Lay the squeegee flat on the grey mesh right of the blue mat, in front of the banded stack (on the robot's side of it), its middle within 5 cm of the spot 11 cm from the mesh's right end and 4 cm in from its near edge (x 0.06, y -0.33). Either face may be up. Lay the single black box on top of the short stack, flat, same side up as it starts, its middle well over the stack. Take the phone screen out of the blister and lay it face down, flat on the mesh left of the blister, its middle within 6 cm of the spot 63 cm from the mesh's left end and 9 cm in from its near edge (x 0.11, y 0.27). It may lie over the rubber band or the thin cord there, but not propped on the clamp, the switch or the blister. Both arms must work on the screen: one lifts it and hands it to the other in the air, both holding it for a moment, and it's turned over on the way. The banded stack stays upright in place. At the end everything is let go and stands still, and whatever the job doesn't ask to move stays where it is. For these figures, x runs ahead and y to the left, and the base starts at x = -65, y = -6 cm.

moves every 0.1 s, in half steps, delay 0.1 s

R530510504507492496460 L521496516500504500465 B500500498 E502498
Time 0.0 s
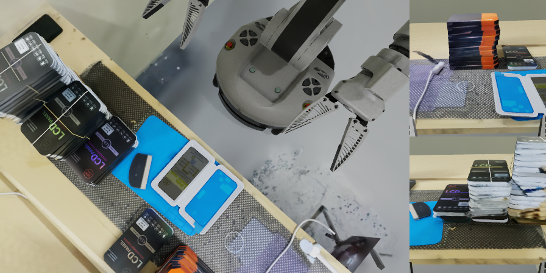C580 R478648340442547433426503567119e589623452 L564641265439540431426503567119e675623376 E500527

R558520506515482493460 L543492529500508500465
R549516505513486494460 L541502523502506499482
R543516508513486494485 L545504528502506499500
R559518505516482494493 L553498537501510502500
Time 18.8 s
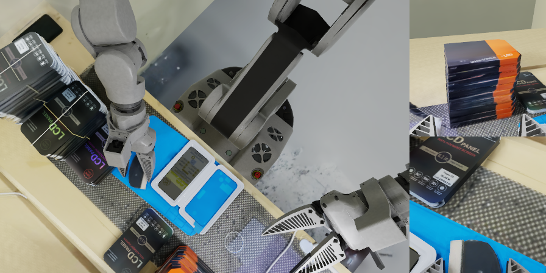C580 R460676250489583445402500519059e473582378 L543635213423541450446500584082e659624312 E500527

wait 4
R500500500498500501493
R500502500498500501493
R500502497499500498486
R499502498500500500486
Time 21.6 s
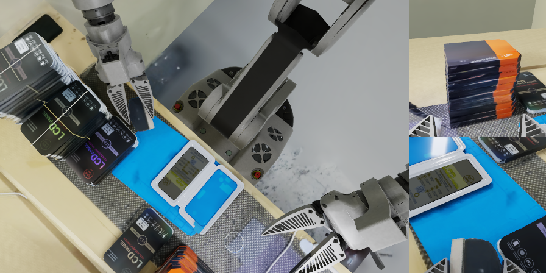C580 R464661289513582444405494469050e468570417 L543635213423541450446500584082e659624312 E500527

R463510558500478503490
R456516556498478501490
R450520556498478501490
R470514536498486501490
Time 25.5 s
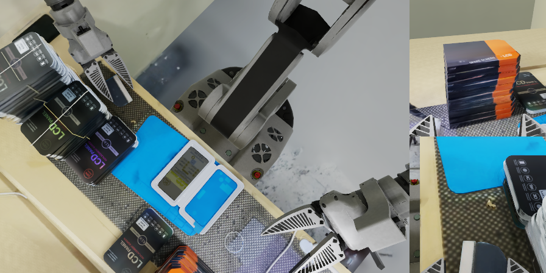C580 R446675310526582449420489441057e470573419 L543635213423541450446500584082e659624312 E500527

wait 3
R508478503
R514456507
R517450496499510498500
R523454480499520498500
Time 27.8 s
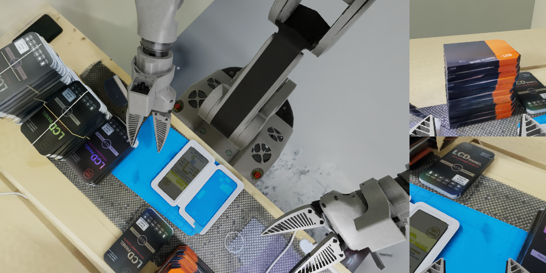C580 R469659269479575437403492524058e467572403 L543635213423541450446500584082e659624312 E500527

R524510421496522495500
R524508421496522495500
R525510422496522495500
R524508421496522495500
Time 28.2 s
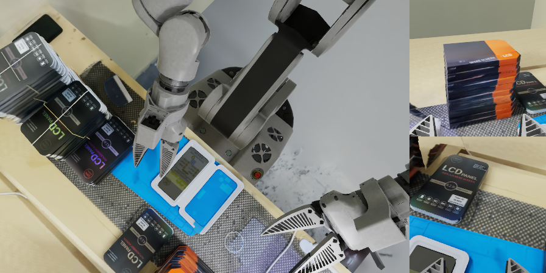C580 R472661252468573440409495541058e471579383 L543635213423541450446500584082e659624312 E500527

R525510422496524495500
R525508422496524495500
R528510428496520495500e553504412
R522506452497512497500e534490439
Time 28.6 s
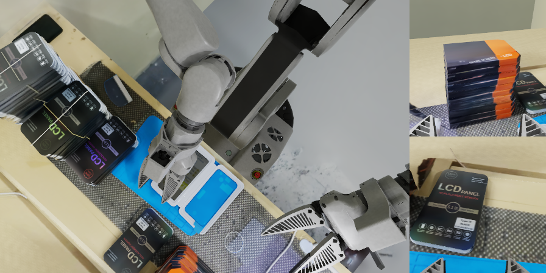C580 R474663238460573444417498556058e480584367 L543635213423541450446500584082e659624312 E500527

R513494454497510500500
R509496458497512500500
R514502464497512497500
R516504470499510496500e530490461
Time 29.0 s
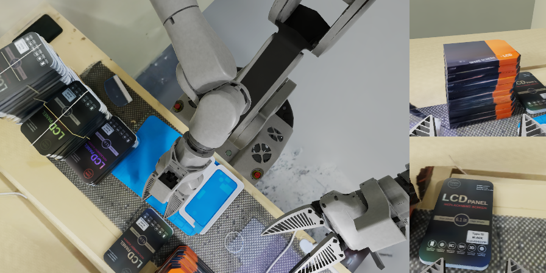C580 R475663230455572447422498563058e487583356 L543635213423541450446500584082e659624312 E500527

R512504474499508496500e524482466
R508490472
R506492479497504500500
R505500485
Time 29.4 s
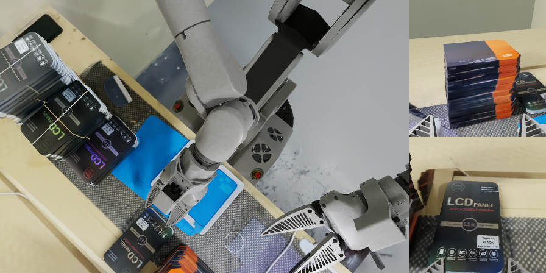C580 R477664226454572448425500567058e492582351 L543635213423541450446500584082e659624312 E500527

R507504486499506498500
R509506487500506497500e517484477
R511504488e513478478
R504486483
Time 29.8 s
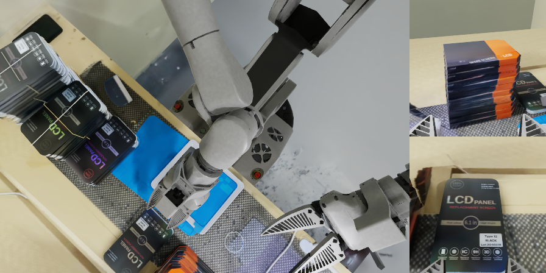C580 R477666225452573450428500569058e495582348 L543635213423541450446500584082e659624312 E500527

R501492492
hold
hold
R494514487499502498540
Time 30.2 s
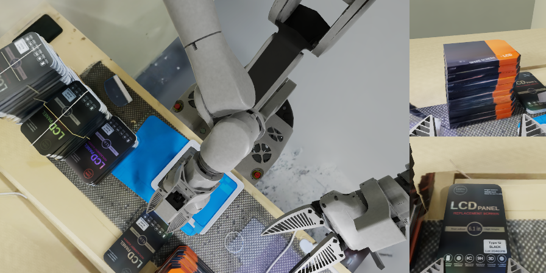C580 R478664223452572450428500569058e497580347 L543635213423541450446500584082e659624312 E500527

R486528475497502497540
R487538479499500498534
R490536485502500499516
R494530487503500500508
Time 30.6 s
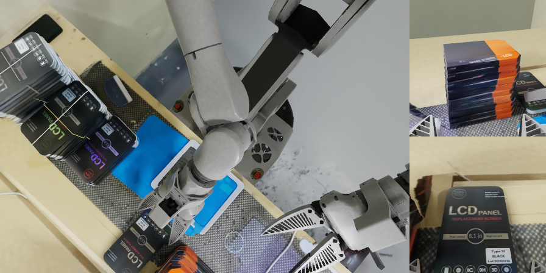C580 R474668219452571449429502570105e501583345 L543635213423541450446500584082e659624312 E500527

R499520493
R505520496e510500494
R499518496e510500494
R497504487
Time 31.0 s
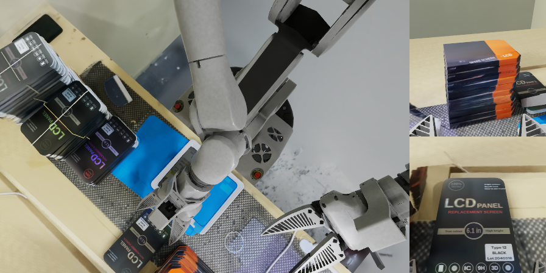C580 R473673218452572450429501570109e506585343 L543635213423541450446500584082e659624312 E500527

R498508491
R502518496
R499518496
R500516497
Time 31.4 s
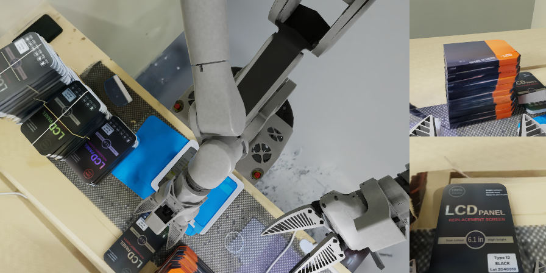C580 R471673215452571449429502570109e510586342 L543635213423541450446500584082e659624312 E500527

R503512500
R506508500
R504506502
R504506502e493502504
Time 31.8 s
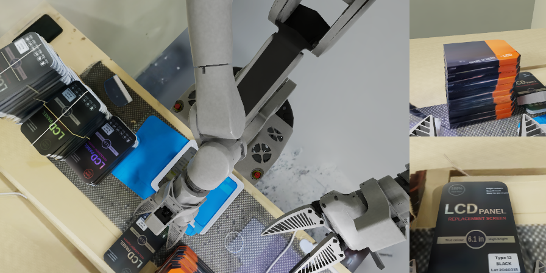C580 R471674215452572450429502570109e513587341 L543635213423541450446500584082e659624312 E500527

R503506503
hold
hold
hold
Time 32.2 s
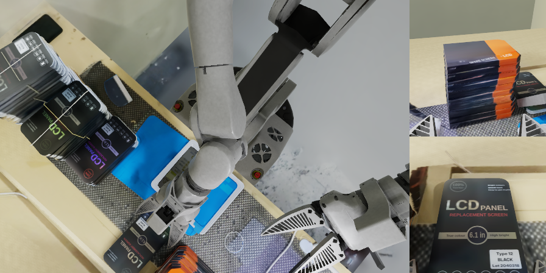C580 R472675215452572450428501570109e513587341 L543635213423541450446500584082e659624312 E500527

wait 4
R500502500500500500493
R500500500500500500493
R500500500500500500486
R499500498500500500486
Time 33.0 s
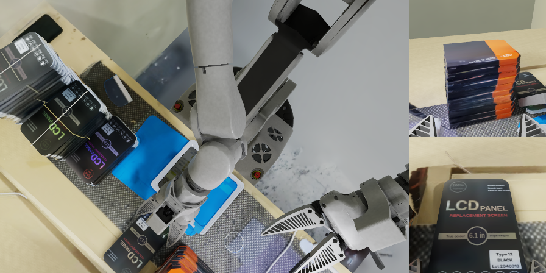C580 R472675215452572450429501570100e512587341 L543635213423541450446500584082e659624312 E500527

R499502498500500500486
R503502500500498500493
R504506502500498500493e491500502
R496500501500500500493
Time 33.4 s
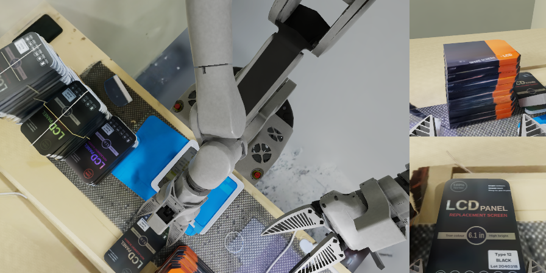C580 R472675215452572449428502570097e512587341 L543635213423541450446500584082e659624312 E500527

hold
hold
hold
hold
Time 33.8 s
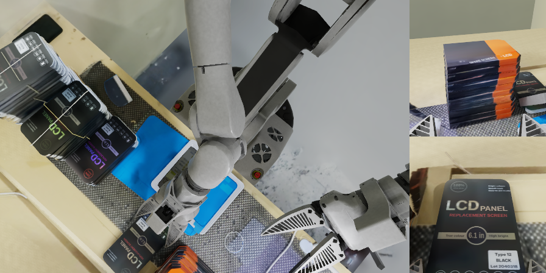C580 R471675215452572449428502570097e510586342 L543635213423541450446500584082e659624312 E500527

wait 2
R497468500
R492436499
R482414519
R476414542496504501490
R479440561
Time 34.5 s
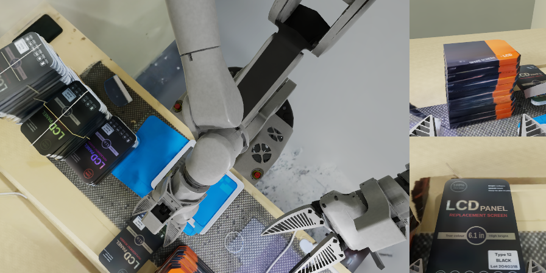C580 R472667217453573450428501569097e502579343 L543635213423541450446500584082e659624312 E500527

R481462567497504500490
R485478568498504501490e439450540
R484484543e466454519
R490476538
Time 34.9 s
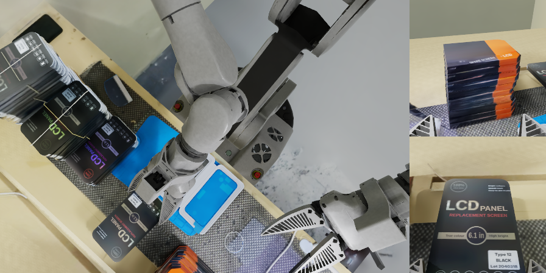C580 R470661232452573451429501571097e486570352 L543635213423541450446500584082e659624312 E500527

R492476552497504500490
R488482569
R488484542e479452516
R484488543e484444512
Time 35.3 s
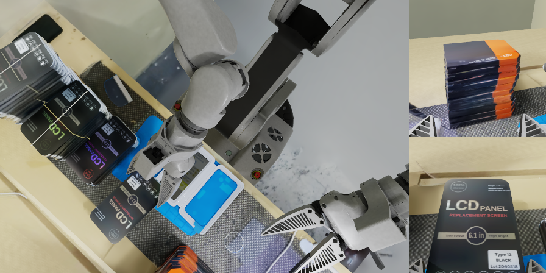C580 R469658244451573452431501572097e478562359 L543635213423541450446500584082e659624312 E500527

R485474544494502502490
R483480560
R484488540
R473492536e491456513
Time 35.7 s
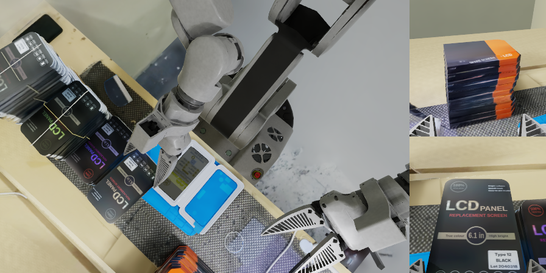C580 R466657255451572452431502573097e474554364 L543635213423541450446500584082e659624312 E500527

R464496547e490446519
R461486550
R475486527
R470494526
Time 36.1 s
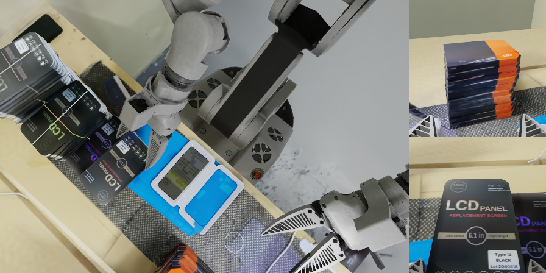C580 R460658265450573452432501573097e471547370 L543635213423541450446500584082e659624312 E500527

R465500530e494472518
R462504536e495470515
R478490511
R485502505
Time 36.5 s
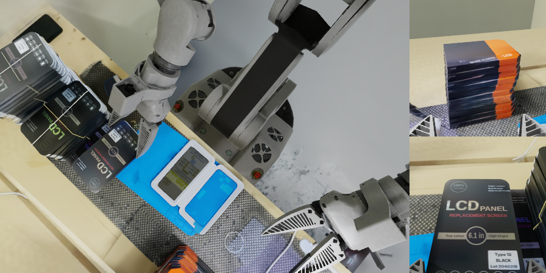C580 R454659272450572452432502573097e470543374 L543635213423541450446500584082e659624312 E500527

R485512507
R487516509e502500493
R490510504e505494488
R493504495
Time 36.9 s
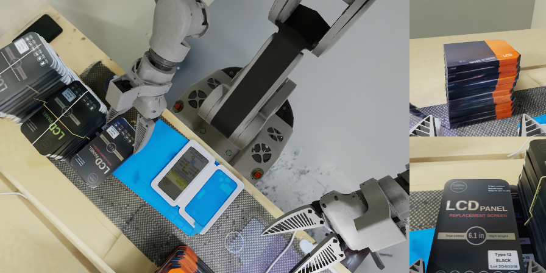C580 R452662275451572452432502573097e469543375 L543635213423541450446500584082e659624312 E500527

R495504494
R494510500
R496512498
R496512498
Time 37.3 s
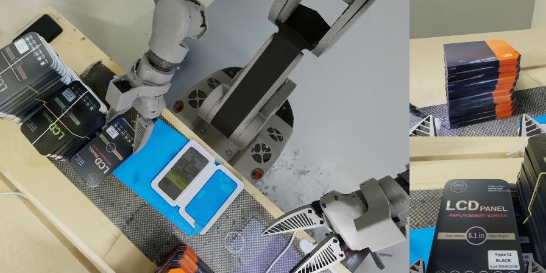C580 R451663275450572452432502573097e470543374 L543635213423541450446500584082e659624312 E500527

R496512498
R497506497e505500488
R498500494e505496488
R499496493
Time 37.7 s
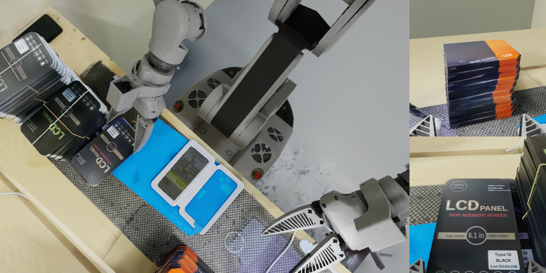C580 R451666276450572452432502573097e470544373 L543635213423541450446500584082e659624312 E500527

R499498496
R497498497
R497498497
R497498497
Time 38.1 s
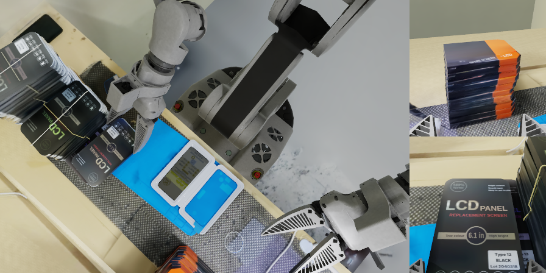C580 R451665275450572451432502573097e470544372 L543635213423541450446500584082e659624312 E500527

hold
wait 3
R502500499500502500514
R502500499500502500507
hold
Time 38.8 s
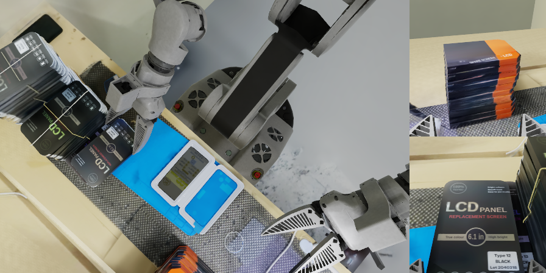C580 R451665275450572451432502573102e470544372 L543635213423541450446500584082e659624312 E500527

hold
hold
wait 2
R503494500
R506486500
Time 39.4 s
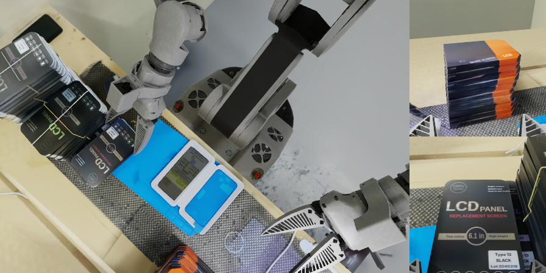C580 R451665275450572452432502574103e470543372 L543635213423541450446500584082e659624312 E500527

R520466504
R529452509502498499500
R549464495503496497500
R562482480505496496500
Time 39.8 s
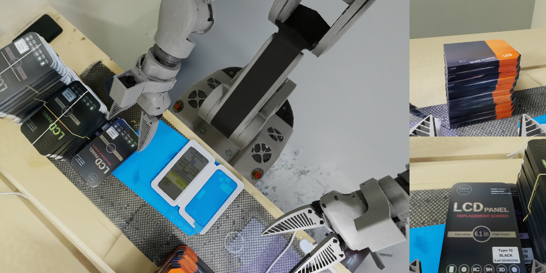C580 R456659276450572452432502573103e471539372 L543635213423541450446500584082e659624312 E500527

R570498477507494496500
R570504480507494496500e525488455
R572506480507494496500e528486452
R574496470505494496500
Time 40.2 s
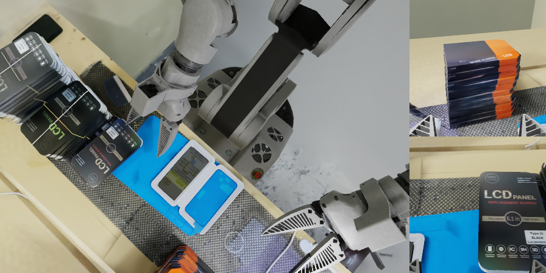C580 R469659272454576454430501572103e474537366 L543635213423541450446500584082e659624312 E500527

R545496479
R544502486506496498500
R559504483507496496500
R568502478506494495500
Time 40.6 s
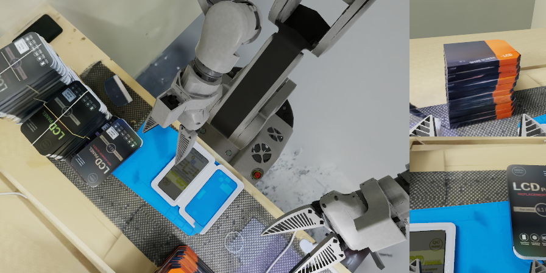C580 R480658267457578455429501570103e478537360 L543635213423541450446500584082e659624312 E500527

R548506488505496496500
R537506491506496498500
R537504491506496498500
R536502490
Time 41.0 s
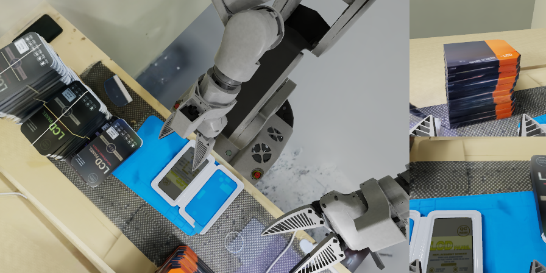C580 R490658264460581456427501568103e481538355 L543635213423541450446500584082e659624312 E500527

R528504492
R523504493503498497500
R519502494
R516502497
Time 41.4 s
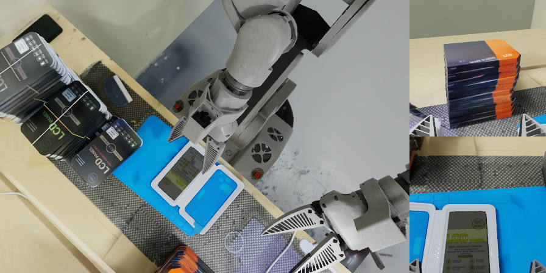C580 R495658262461582457426501568103e484539353 L543635213423541450446500584082e659624312 E500527

R514502498
R513502497502498499500
R515502495
R513502497
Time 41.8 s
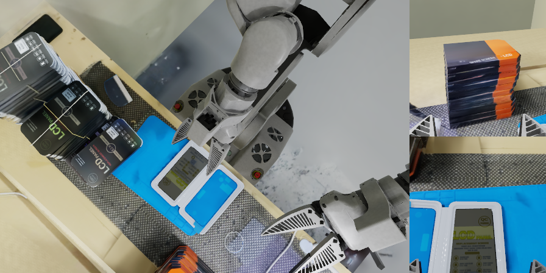C580 R498658261462582457426501567103e484539352 L543635213423541450446500584082e659624312 E500527

R507502499
hold
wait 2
R488524486503498500493
R476542476503498500493
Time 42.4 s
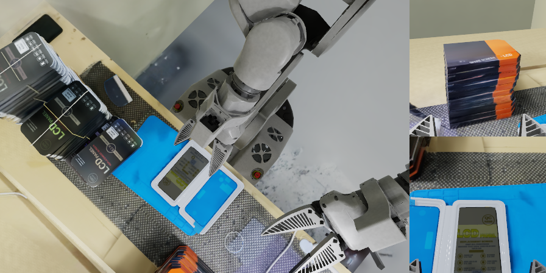C580 R499658261462582457426501567103e485539351 L543635213423541450446500584082e659624312 E500527

R480538483503498500486
R485534486500498500486
R483532483500498500486
R483532486500498500486
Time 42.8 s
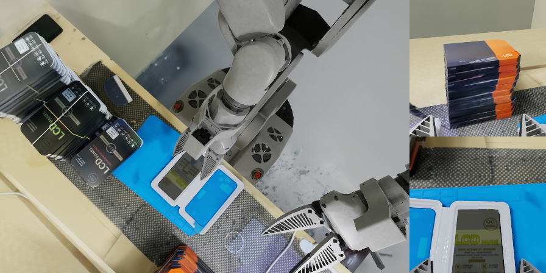C580 R496664257463583458425501567082e485544350 L543635213423541450446500584082e659624312 E500527

R488524489500498500486
R492524494501498502486
R492520494501498502491
R495518497e497522500
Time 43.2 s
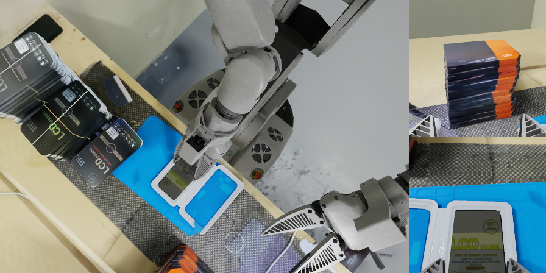C580 R493669255463583458425500566059e486548349 L543635213423541450446500584082e659624312 E500527

R495516497e497522503
R495516497
R495512494
R496512493
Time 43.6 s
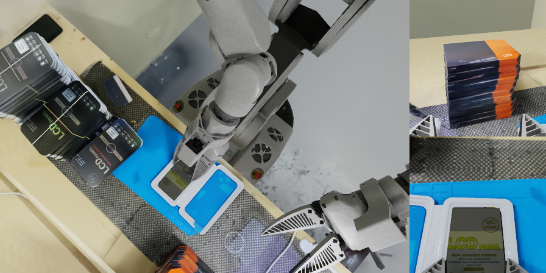C580 R492673254463583458425500566056e486551349 L543635213423541450446500584082e659624312 E500527

R499508496
R499504498
hold
hold
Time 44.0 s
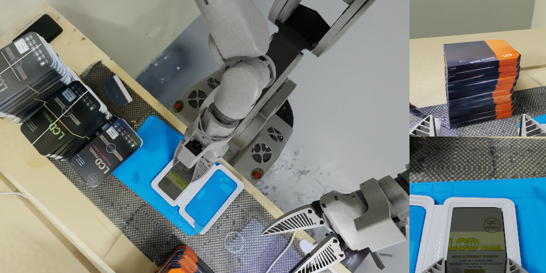C580 R492674253463583458425500566056e486553349 L543635213423541450446500584082e659624312 E500527

hold
R498506501
R500504500
R499506498
R499504498
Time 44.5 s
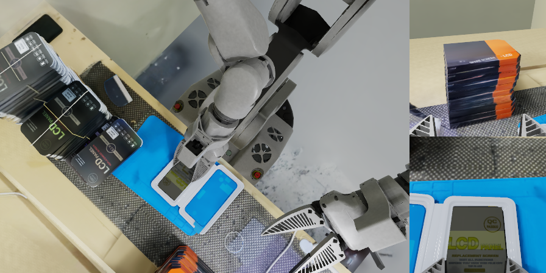C580 R492674253463583458425500566056e486553349 L543635213423541450446500584082e659624312 E500527

hold
R500500500
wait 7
R500500500500500500517
R500502500500500500517
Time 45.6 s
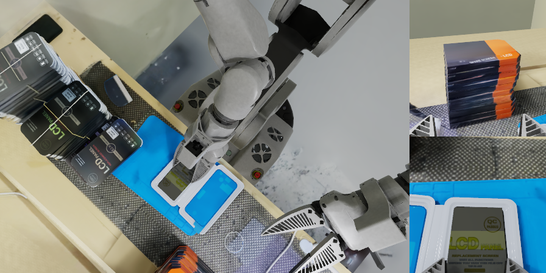C580 R492674253463583458425500566056e486553349 L543635213423541450446500584082e659624312 E500527

R500502500500500500510
hold
R500504500
R500506500
R500506500
R500506500
R500506500
R500500500
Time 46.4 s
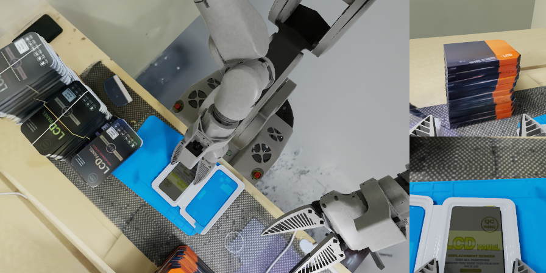C580 R492675253463583458425500566071e486554349 L543635213423541450446500584082e659624312 E500527

hold
hold
hold
hold
hold
R500500500
R500498500
hold
hold
R500502500
R500504500
R500500500
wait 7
R499500498500500500495
R499504498500500500495
hold
hold
hold
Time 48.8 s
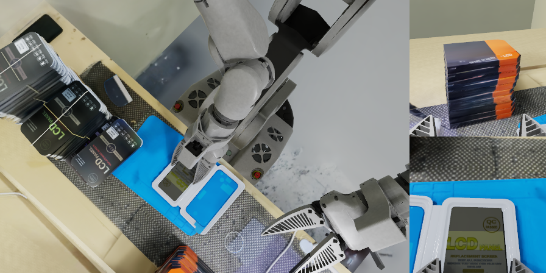C580 R492675253463583458425500566066e486553349 L543634213423541450446500584082e659624312 E500527

hold
R500512503
R498514501
R497510505
R496504511
